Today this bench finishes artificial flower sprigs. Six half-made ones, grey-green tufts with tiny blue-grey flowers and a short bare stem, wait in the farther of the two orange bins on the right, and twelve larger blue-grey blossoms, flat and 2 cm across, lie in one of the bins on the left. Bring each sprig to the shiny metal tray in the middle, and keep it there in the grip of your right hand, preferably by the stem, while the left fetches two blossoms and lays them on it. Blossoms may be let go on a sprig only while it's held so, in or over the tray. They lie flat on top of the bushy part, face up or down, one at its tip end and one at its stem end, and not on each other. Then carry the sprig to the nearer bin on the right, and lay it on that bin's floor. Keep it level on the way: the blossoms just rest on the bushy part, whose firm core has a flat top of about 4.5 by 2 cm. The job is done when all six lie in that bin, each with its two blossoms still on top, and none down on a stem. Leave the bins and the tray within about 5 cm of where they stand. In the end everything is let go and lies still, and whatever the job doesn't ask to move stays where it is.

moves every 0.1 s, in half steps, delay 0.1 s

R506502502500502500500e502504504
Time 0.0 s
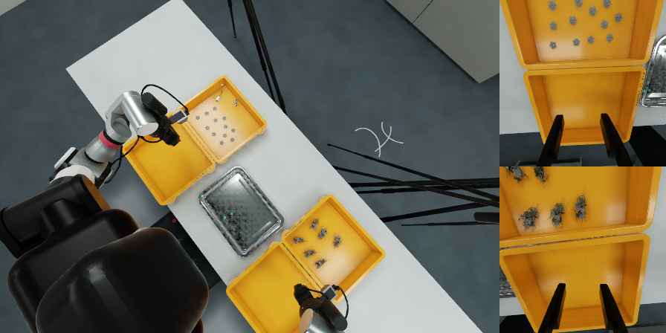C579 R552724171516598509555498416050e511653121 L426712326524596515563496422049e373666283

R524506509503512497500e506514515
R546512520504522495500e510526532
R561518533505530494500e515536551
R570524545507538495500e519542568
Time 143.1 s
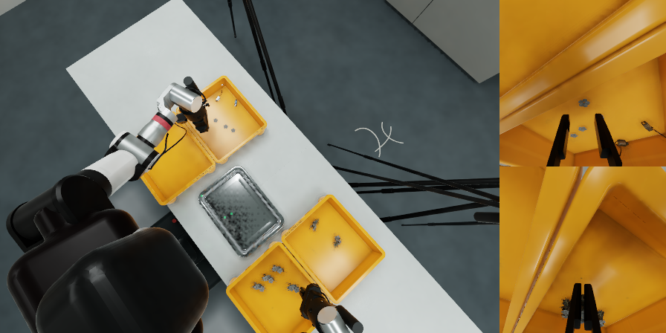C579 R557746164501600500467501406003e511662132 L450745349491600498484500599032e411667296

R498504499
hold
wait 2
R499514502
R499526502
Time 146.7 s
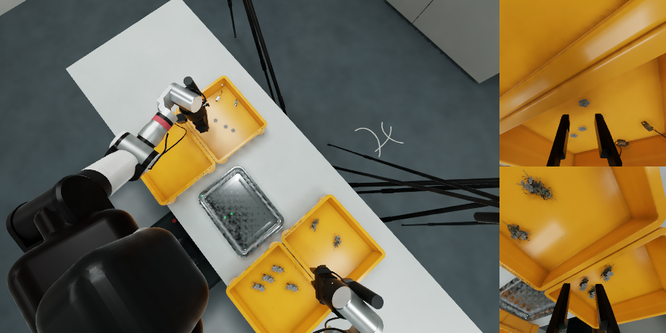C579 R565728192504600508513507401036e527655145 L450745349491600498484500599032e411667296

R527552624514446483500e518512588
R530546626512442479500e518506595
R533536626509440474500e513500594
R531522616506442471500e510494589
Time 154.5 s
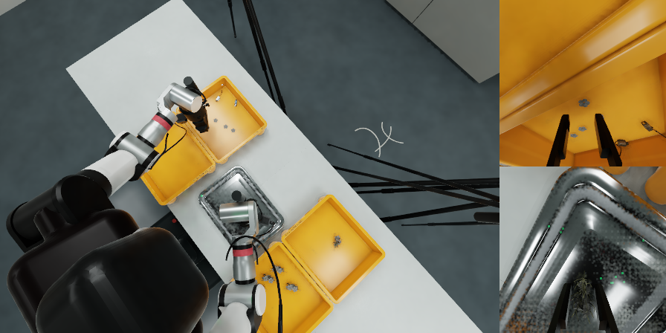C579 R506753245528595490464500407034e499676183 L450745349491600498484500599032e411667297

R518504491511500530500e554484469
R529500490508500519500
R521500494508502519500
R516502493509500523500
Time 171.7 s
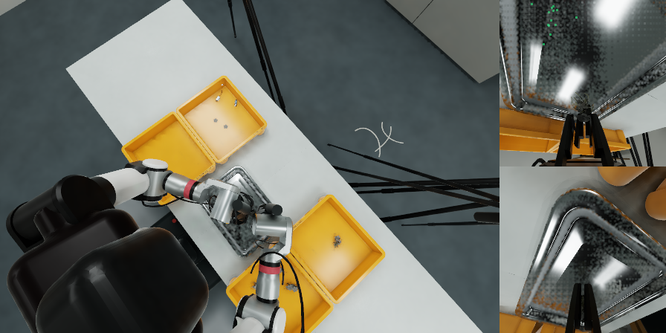C579 R511745243500600500465500406003e511673174 L500738247509600497535500594018e422677275

L500502500498500499507e501496511
Le501496511
L502498504
hold
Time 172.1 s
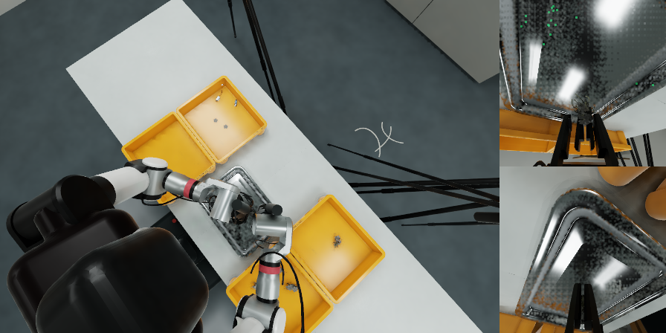C579 R511745243500600500465500406003e511673174 L500739247509600496535501594026e422677276

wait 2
L500482500
L497464500
L497432503501500498507
L496408505503500500507
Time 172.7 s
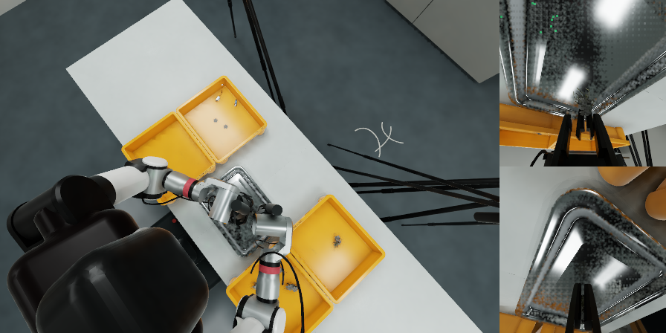C579 R511745243500600500465500406003e511673174 L499731247509600496535501594028e423676278

L493402531501484498500e511480540
L488406558500468497500e500476550
L490448546503480500500
L500484513
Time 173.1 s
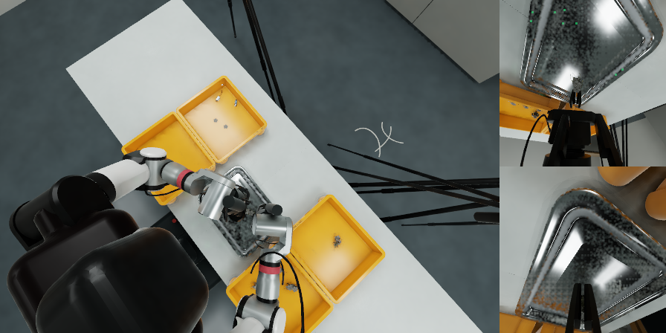C579 R511745243500600500465500406003e511673174 L497714255510599498522500598032e424673284

hold
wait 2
L502504507500496500500e500500500
L514510530500486500500e500498503
L527516564500474500500e501496506
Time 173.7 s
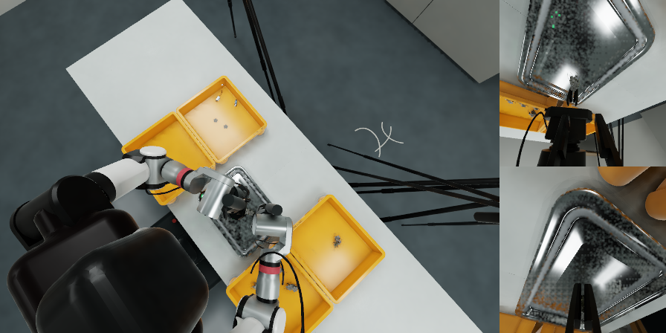C579 R511745243500600500465500406003e511673174 L498715257510600498518500598032e424672285

L533524598502464501500e502494510
L535530627502454501500e503492513
L529534651502446501500e501492514
L515538670502440501500e500490516
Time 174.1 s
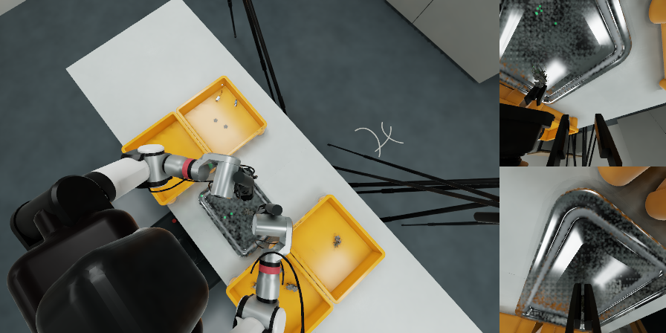C579 R511745243500600500465500406003e511673174 L505721281509600502486500599032e424671287

L496542681502436501500e499490517
L475546681500434503500e499490517
L454550675499434502500e499488517
L436552662497436503500e499488517
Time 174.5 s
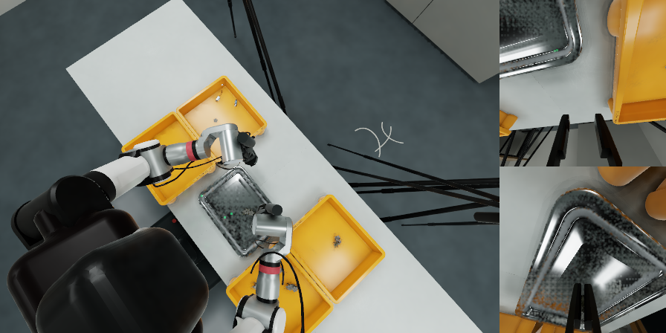C579 R511745243500600500465500406003e511673174 L501730318506600505442500582032e425669290

L421552642496440505500e499488517
L416550617495446503500e499490514
L414550595495452503500e497492513
L419546570495458503500e495492512
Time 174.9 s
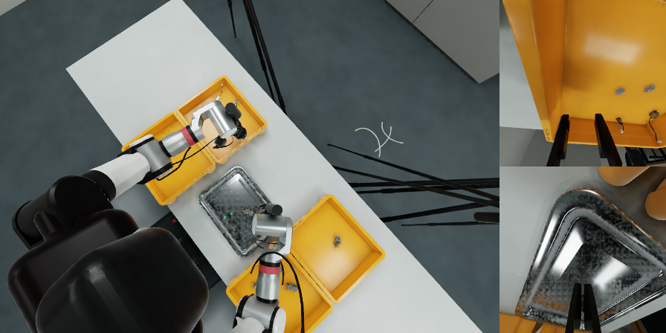C579 R511745243500600500465500406003e511673174 L484742343501600503415500553032e424667293

L432538550496466502500e497494510
L449528533496476502500e498496506
L470516517497486500500e499498504
L491504508e499500502
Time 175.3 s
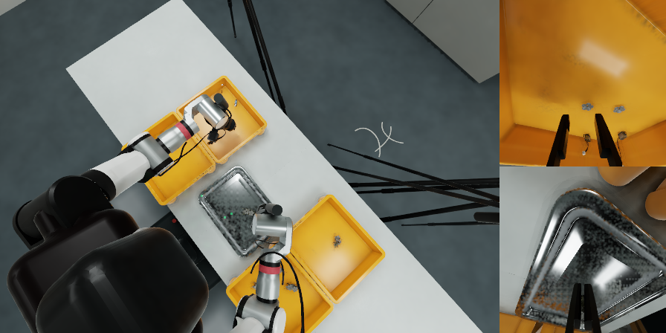C579 R511745243500600500465500406003e511673174 L474748350500600500407500536032e424666294

L496500505
L496502502
L496502502
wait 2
R506496489500502503498e500500490
R519490458501504506498e501504462
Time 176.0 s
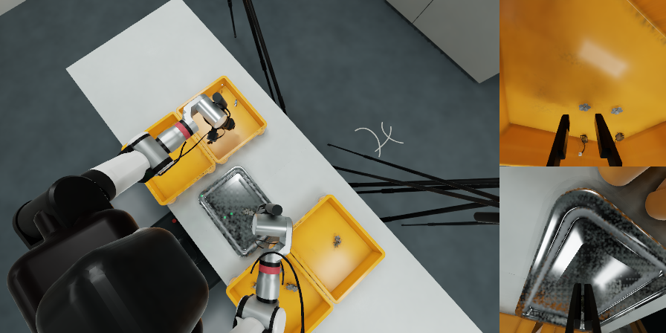C579 R511744242499600501465500406003e510673171 L473748350500600500406500535032e424666294

R540480414501506508498e498504421
R556470375501506508498e494500391
R565458352502504504498e490490375
R563448342500502497498e484478372
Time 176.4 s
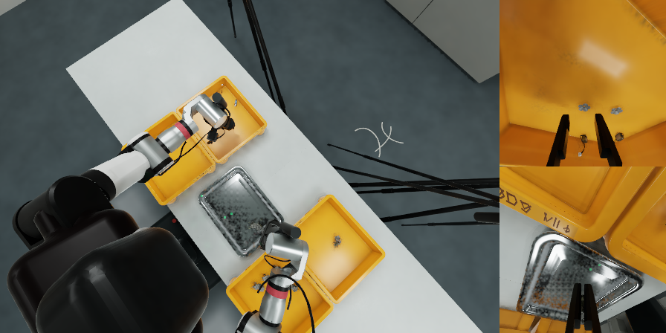C579 R522737220495600502463500407003e510672155 L473748350500600500406500535032e424666294

R554444347498498493498e482470384
R538450376496494492498e484470409
R521466421495496493498e489478444
R507486469e495490478
